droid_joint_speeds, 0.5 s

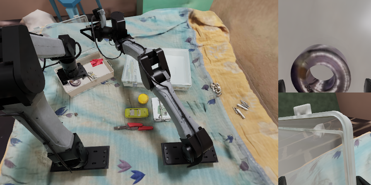R joints 27 168 147 25 -51 21, 571 227 190, 20 98 5, 93 -18 -31, 61. L joints 8 111 68 -38 -13 -23, 364 299 48, 12 25 -96, 54 -83 -15, 72. Camera -34 -3 603, 49 -4 -87, -5 -100 1

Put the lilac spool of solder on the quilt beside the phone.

[0.00, 0.00, 0.00, 0.00, 0.00, 0.00, 0.38, 0.01, 0.04, -0.04, 0.07, -0.01, 0.01, 0.26]
